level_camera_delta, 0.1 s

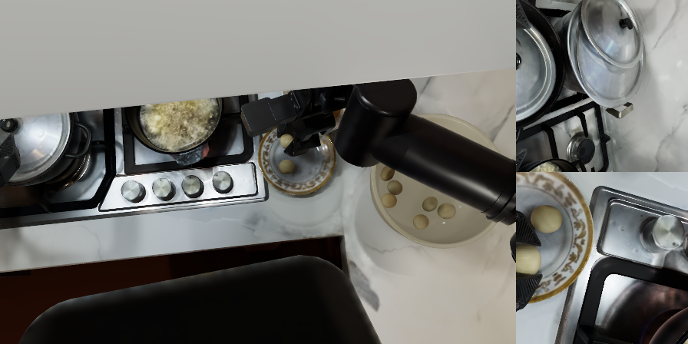R 59 834 240, -19 98 -7, -35 0 94, 27. L -398 615 195, 12 57 81, 99 0 -15, 103. Camera 874, 0 98 21, 100 0 0

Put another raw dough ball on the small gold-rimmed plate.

R500503500500500500498
